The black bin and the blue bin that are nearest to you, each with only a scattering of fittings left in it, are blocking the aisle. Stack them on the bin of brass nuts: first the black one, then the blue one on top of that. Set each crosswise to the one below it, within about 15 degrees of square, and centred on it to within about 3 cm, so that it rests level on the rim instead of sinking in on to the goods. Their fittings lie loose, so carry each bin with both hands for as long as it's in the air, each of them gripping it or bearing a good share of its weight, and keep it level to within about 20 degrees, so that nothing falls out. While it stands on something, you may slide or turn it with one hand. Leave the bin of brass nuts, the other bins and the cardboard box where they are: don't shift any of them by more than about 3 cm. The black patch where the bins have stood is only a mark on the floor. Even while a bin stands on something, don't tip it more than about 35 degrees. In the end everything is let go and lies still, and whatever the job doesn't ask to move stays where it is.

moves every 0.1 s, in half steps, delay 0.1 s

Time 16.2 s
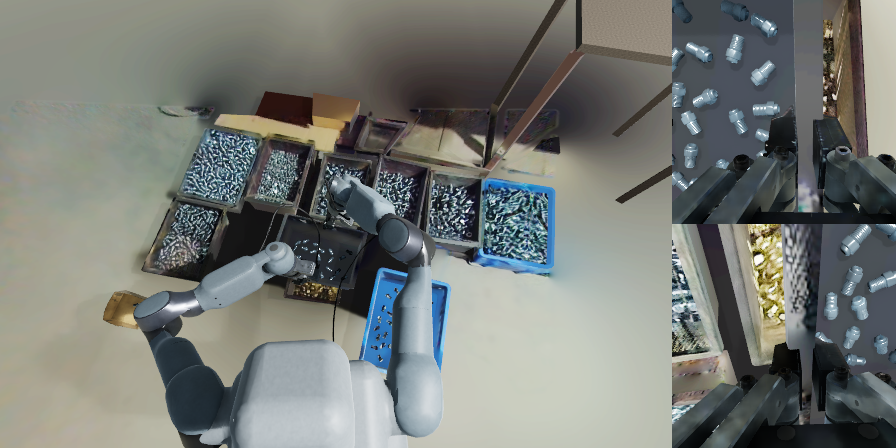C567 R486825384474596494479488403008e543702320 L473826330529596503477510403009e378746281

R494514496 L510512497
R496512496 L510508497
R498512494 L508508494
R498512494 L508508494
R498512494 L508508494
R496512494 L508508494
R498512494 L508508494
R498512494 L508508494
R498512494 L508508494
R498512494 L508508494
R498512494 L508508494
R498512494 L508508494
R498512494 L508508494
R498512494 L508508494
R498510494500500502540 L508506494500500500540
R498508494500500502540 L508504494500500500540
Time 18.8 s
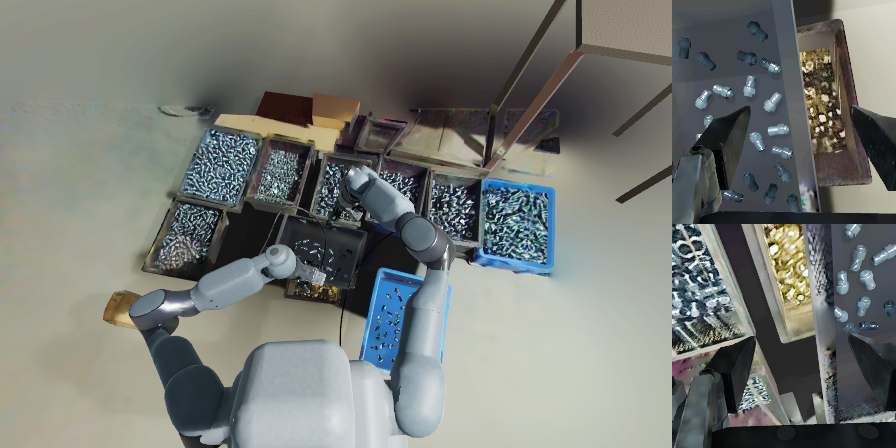C567 R493814390464593499463485409065e557699318 L480814326534594506465519408066e377743282

R566500500491534512500 L563478475516526493500e520514509
R572504494491532510500 L557484475516524495500e522516507
R549506489492522508500 L545488476512518497500
R551508481492520506500e537486484 L541492480510516499500
R555506475492522508500e543478478 L545496480512518499500
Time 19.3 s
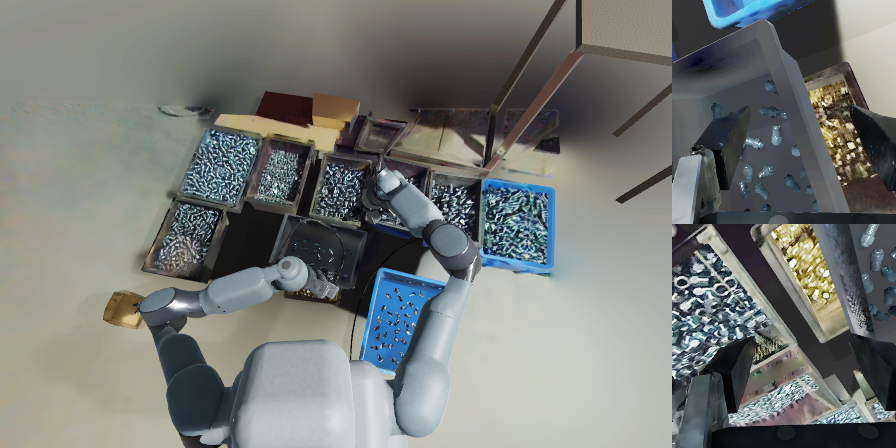C567 R509813392456590506441476423065e573700312 L494810321540591510449531420066e381745285

R573510476494522504500 L547496480512518497500
R570510470494522502500 L541500478512518499500e524518505
R560510461492520504500 L537502480512516501500e526520503
R554508461492518504500 L537502476508516498500
R554508459492518504500e538478472 L533504480510516501500
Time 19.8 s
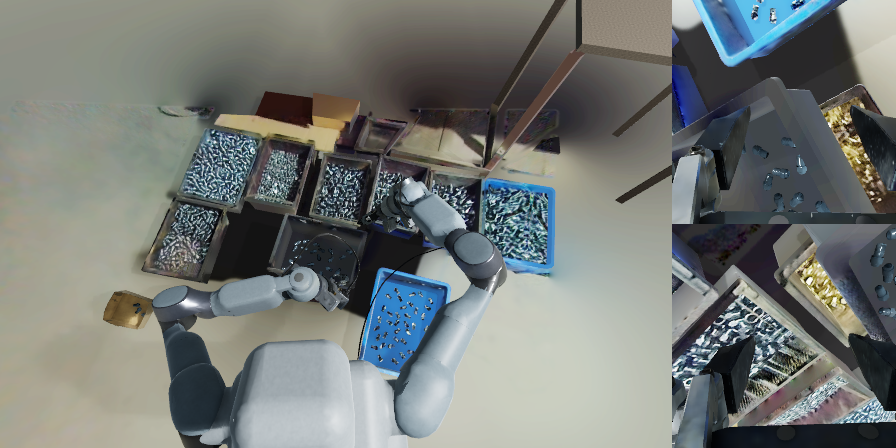C567 R526814388455589512428472437065e585697305 L504811316542590513437539433066e387748287

R552508455494518504500e536472470 L531506484510514501500
R558514455494516500500 L531506482508514500500
R555516447492516500500 L527508485510514501500
R551514445492516502500 L525508485510514501500e520516499
R549514447494514502500 L521510485508512500500e518518495
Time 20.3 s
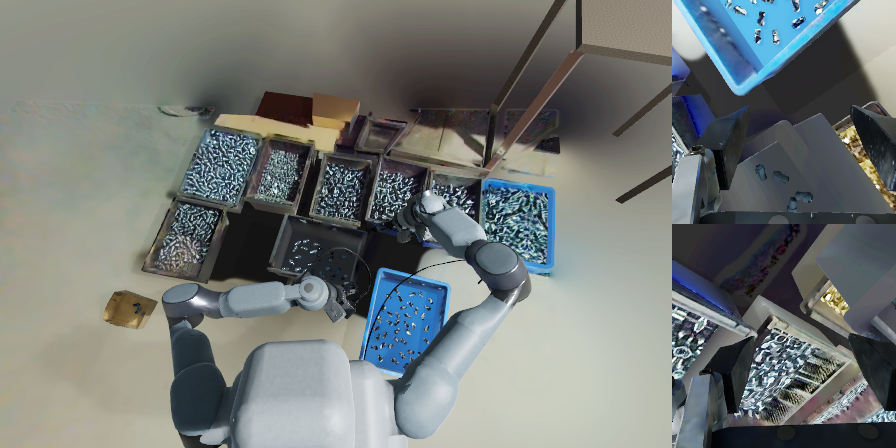C567 R541815380456588516419469450065e595693297 L511813312543589514428543445066e392749289

R549514445494514500500e530480466 L521510485506512500500
R545514442494514500500e528478465 L521512487508512502500
R545514442494512500500 L519512489508510502500
R545518440494512500500 L519510489508512502500
R545516438494514500500 L517512491508512502500
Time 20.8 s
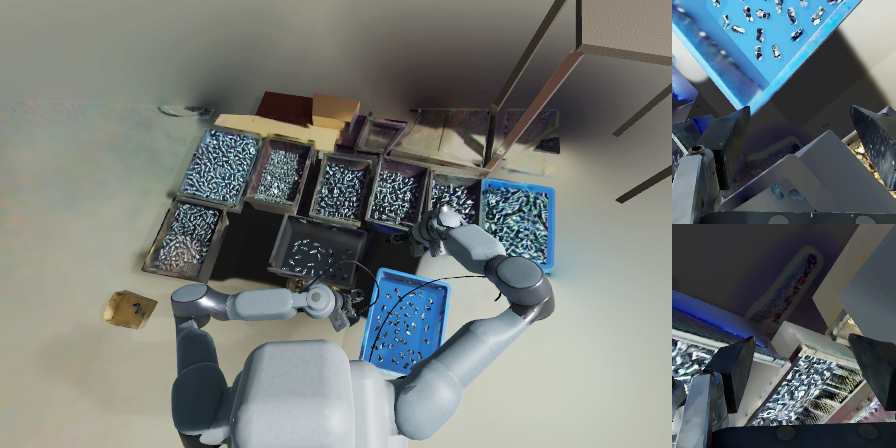C567 R554818369459589519413469461065e604690287 L516816308543589515422545457066e396752290

R541516440494514500500 L515512491508510500500e512510499
R539516440494512500500e524490461 L513514489508510502500e512512497
R539516438494512500500e524490459 L515516485506512502500
R541518438494512500500 L515514487506512502500
R539518438496512500500 L510516493506510502500
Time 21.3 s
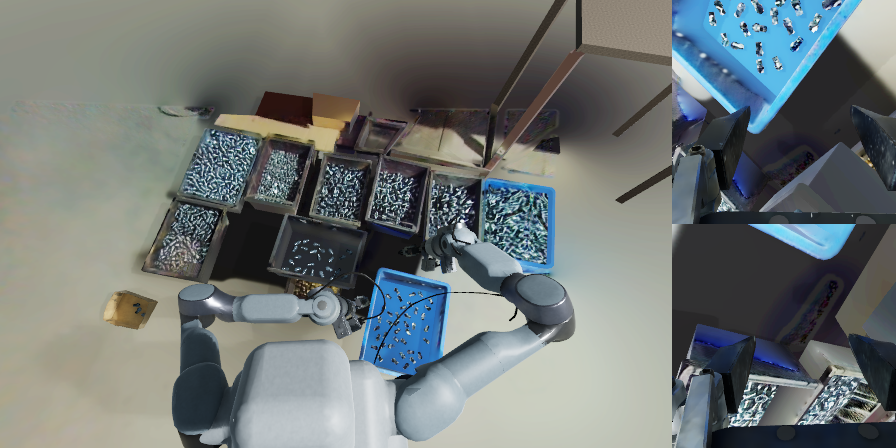C567 R567821356464591521409470472065e611689276 L519820305543589515417545468066e399753290

R537518436496512500500 L510516493508510502500
R535518438496512500500 L508516494508510502500
R535520438496512498500 L511518491506512502500
R535520436496512498500e519504449 L510518493506512502500
R531520438494512500500e517504451 L508516494506510504500
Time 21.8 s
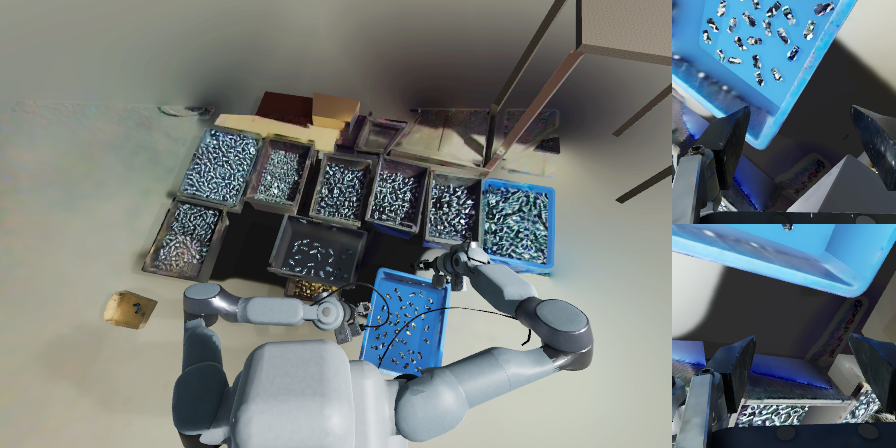C567 R578825344468592523406472483065e617691262 L522824302542589515413544480066e402754291

R533522438494512498500 L506518494508510504500
R535522436496512498500 L508520494508512502500
R530524433496512498500 L506522492506512502500
R530524433496512498500 L506520494506512504500
R527524435496512498500 L506522494508512504500
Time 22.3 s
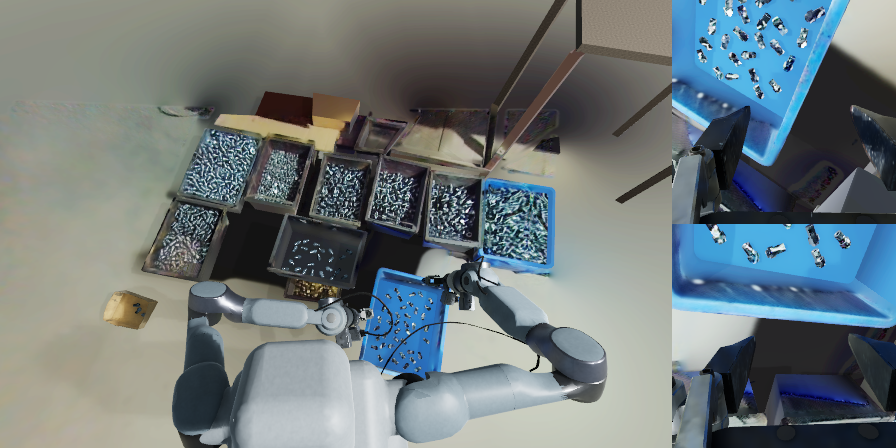C567 R589830330475593525403475494065e621695247 L523830300540590516410542492066e404754293

R527526437496512498500 L506522494508512504500
R525526437496512498500 L502526492506512504500
R527528435496514498500 L504526496506512504500e510510495
R525528437496512498500 L504526496506512504500e508512492
R523530441498512496500 L504528492506512504500
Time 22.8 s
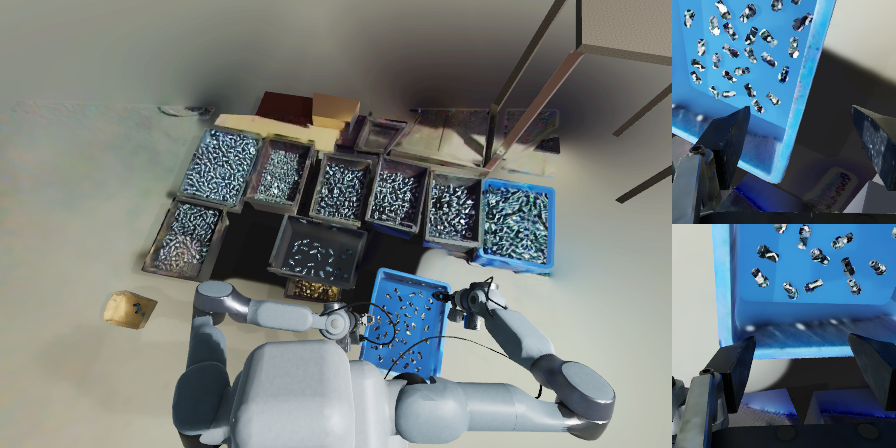C567 R599836317482595526402480506065e623701231 L524836298538591516408538505066e408754293

R521530445498512496500 L504528494506512504500
R515528449498512498500e497498478 L502526496506512504500
R510522456498508498500e499492490 L504520498504510502500
R508520462496506498500 L502516500504508502500
R503518472498506498500 L502512504504506502500e504512492
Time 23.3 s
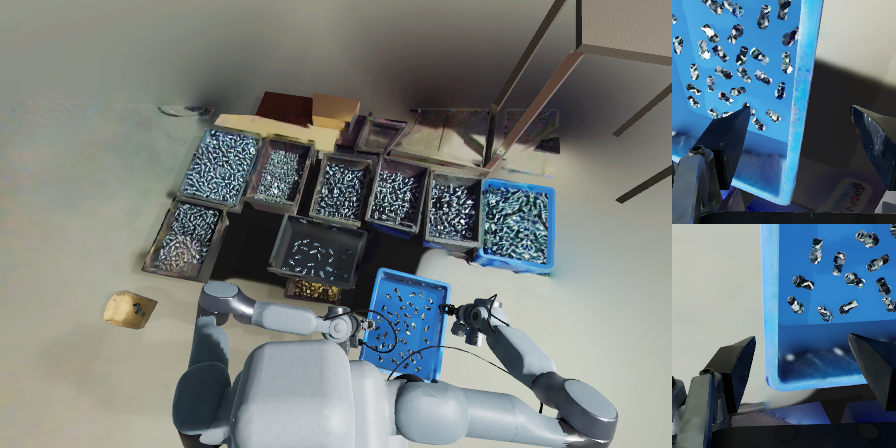C567 R606841307489595528402485515065e622703223 L525842296536592515407534516066e410756293

R501516474498506500500 L504510502e503514488
R497516472 L504508500502502500500
R497514476498504500500 L502506502502504500500
R499514478 L504506502502504500500
R495514476496504502500 L502506504502502502500
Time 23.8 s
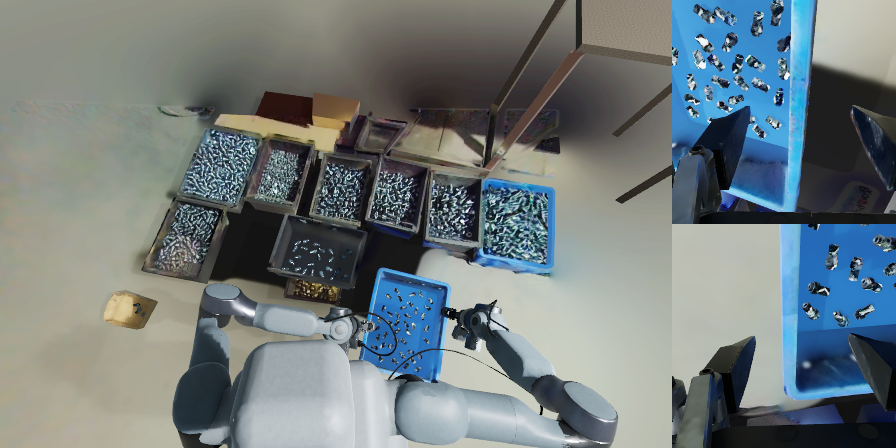C567 R609844304493596529403487518065e622703222 L525845296536592515408532521066e411757292

R497514476498504502500 L504506502502502502500e503512490
R497510482 L502502504e499512490
R495508484
R493506490 L502496506
R493506490 L502496506
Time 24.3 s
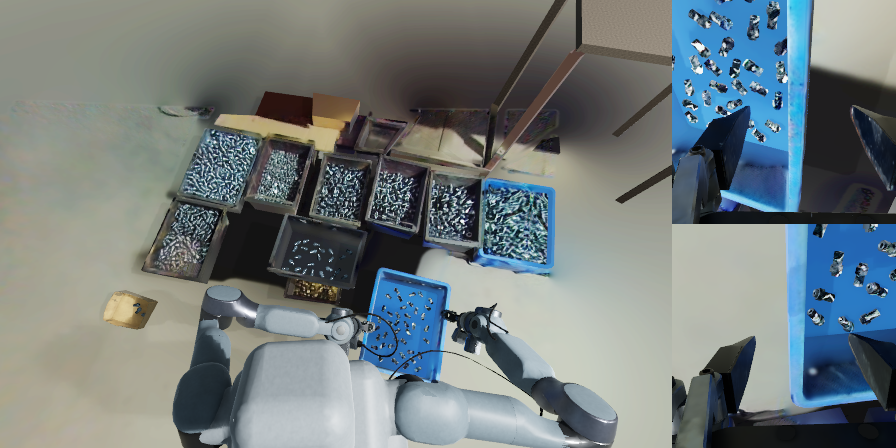C567 R609845302494596529403487520065e622703221 L525846296534593515408531523066e412759291

R493504490 L502498506
R492504492 L502498504
R492504492
R494502494
R496500498
